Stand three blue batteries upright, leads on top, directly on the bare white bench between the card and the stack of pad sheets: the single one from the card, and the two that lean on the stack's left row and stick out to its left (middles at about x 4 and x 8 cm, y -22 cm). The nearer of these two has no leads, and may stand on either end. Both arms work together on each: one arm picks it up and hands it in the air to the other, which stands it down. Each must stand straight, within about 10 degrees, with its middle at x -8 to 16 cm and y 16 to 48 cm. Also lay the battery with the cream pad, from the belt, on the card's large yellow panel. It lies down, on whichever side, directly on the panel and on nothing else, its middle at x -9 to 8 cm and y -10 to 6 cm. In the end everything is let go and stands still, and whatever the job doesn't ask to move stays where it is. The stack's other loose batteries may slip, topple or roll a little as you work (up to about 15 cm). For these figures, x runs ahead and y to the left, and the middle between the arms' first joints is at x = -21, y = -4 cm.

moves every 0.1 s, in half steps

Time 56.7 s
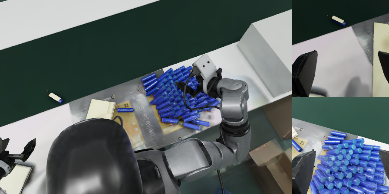C568 R529637323443558558574505567080e559630263 L402640271502561580600498499080e421636210

R485508495501494498500 L498508518502496501500
R470518490499486496500 L494516536504490501500
R450530485500478494492 L492526556504484501494
R439536482498472493492 L490536566502480501494
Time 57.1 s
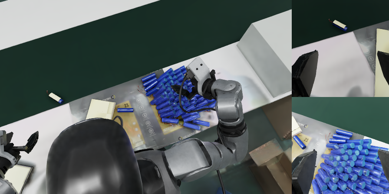C568 R524640321439559553568504573075e558632262 L401643278498558582600498504077e421639215

R435538480498470493495 L490538568501480503500
R435538480501470492492 L490544568497478501494
R435540480501470492493 L490544568497476503494
R435542480501468492500e497500508 L491546571496474501500
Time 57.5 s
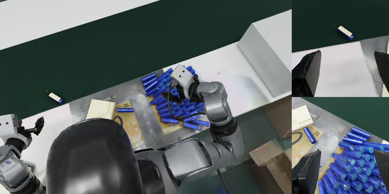C568 R513647317434563541555502584067e557633263 L400650291488558581598497517070e424644227

R453528489500478494500e499496508 L492534548495482503500
R452532486499476496492 L495534547493480502495
R444540483499474496492 L493538552493476502495
R437548481501468492500 L499542567494472500500
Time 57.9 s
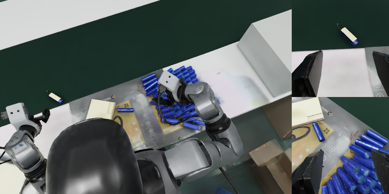C568 R504654314431566531542502591059e556633265 L400658300478561576595496531066e430647238

R439552482501468492493 L494544563491470503495
R439556482499466491493 L496544562491472501500
R443556481499468491500 L497540558491474501500
R445554482501468492493 L498536556493474502500
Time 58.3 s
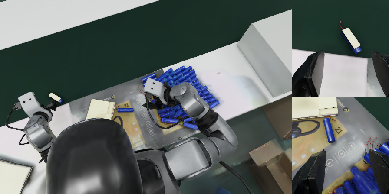C568 R494664311430569517524501597052e553635269 L400668309467567567588496548061e438648249

R451552482501472492493 L497530552494476504500
R454544485500474494500 L497524546494480504500
R462534487501478496500 L495512540496484505500
R473522491501484498500 L499500534500490506500
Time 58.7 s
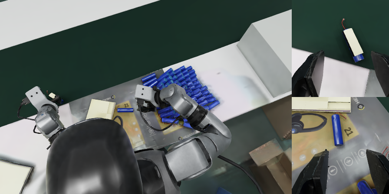C568 R488672309431572507511501599047e550636273 L399675315459570558580498560061e444645256

R477516492501488498500 L502496530501494504494
R477512494500490500500 L501490530502494507494
R476510496502490501500 L502488532503496505500
R480508497502490501500 L504488531503498505500
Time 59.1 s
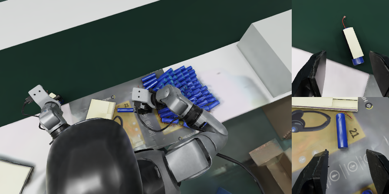C568 R486675308432574503506501600047e548637274 L399678316456572554576499565056e445644259

R482504498502490501500 L502484530504498506500
R482504498502492501500 L504484531504500506500
R482504498502492501500 L504482531504500506500
R482504498502492501500 L504482531504500506500
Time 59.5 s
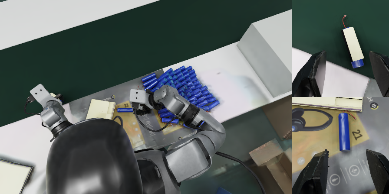C568 R484677307433574501503501600047e547637276 L399680318454573551574499567056e445642261

R485498499504494501500 L505478529504502506500
R489494501 L506474527506504506500
R489492501 L504472525506504506500
R489490501 L502470524506504508500
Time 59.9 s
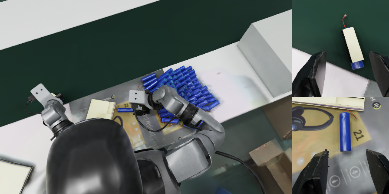C568 R483678307434575500501501600047e546637276 L399681318454573550573500568056e445642261

R489490501 L504470525506506506500
R491490501 L506470525506506506500
R493492502 L504476520506504506500
R494494500 L501482511504502506500
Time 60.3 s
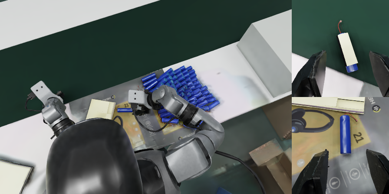C568 R483677307433574500500500600047e546637276 L399678321453571552574500567056e446641262

R496496501 L500490506
L499494504
L500500500
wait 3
R491516501500500500491 L499518497
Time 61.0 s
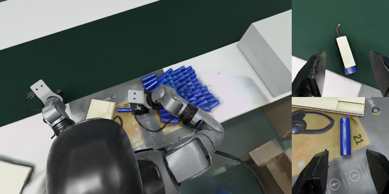C568 R482677307433574500500500600043e545638276 L399677321452570554575500566056e446641262

R483534501497500501491 L497536497498498499500
R477548501500500500491 L497552495499496497500
R477554499500500500495 L496558492
R484542499 L498546493
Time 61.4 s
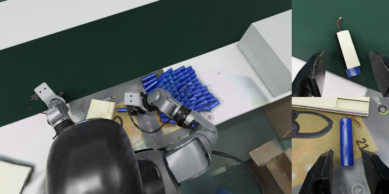C568 R478684307432573500501501600035e542640276 L399684321452570552574501567056e445642261

R490530499 L497532495
R496514499501498498465 L499518496501498498460
R498506499501498498465 L498512493499498497460
R498502499500498500479 L499506496500498500460
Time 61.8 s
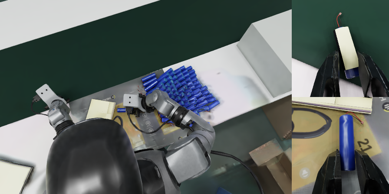C568 R477686307432574500500500600018e540641276 L398686321451569553574501567021e445642261

R499502497500500500482 L500508494498498499477
R499502497500500500482 L502510494499498497482
R499502497498500499482 L502510494499498497482
L502508494499500497482
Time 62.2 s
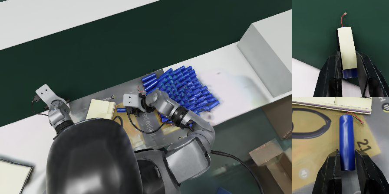C568 R477686307432574500500500600018e540641276 L398686321451569553573501568019e445643260

R501498498 L506496489497506497490
R501492498 L510484484497514497490
R500484500499500502490 L519464475496526499490
R500476500 L529448472498536499490
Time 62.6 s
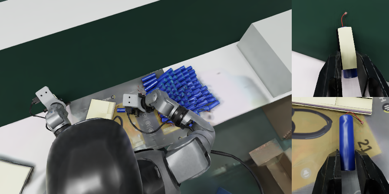C568 R477685307433574500500500600018e540641276 L401684317459572556580499560019e445645257

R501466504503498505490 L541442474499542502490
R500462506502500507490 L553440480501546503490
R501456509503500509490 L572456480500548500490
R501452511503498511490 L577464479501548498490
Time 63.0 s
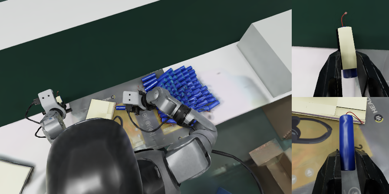C568 R477679308430571500499499600018e542640277 L410677312476573563593499537019e442649250

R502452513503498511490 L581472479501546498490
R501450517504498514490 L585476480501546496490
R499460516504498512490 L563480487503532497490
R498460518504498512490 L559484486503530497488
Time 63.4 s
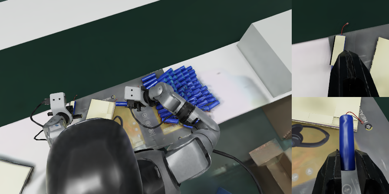C568 R477673310426567500498498600018e543638277 L423674308493574567599498513000e440651243

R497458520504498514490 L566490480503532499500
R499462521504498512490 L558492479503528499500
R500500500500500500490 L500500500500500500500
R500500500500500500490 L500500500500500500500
